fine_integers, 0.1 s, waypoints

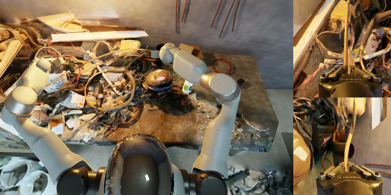R 809 -107 273, 71 2 -71, 71 -1 71, 10. L 735 432 230, 63 -45 -63, -77 -40 -49, 12. Camera -38 -15 1166, 49 1 -87, 3 -100 0
80887,-10677,27258,17677,17667,7480,1033,73490,43192,23046,-22383,17027,-13307,1159

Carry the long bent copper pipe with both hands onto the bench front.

80421,-11231,27387,17638,17637,7511,0,72932,42777,23042,-22429,17002,-13259,0
